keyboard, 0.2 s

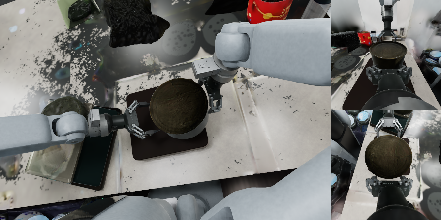R -37 716 263, -33 94 -9, -26 0 97, 102. L -207 721 217, 83 51 22, 26 0 -97, 102. Camera 867, -23 92 31, 97 24 0

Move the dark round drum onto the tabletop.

R> d28 w4 L> d29 w3
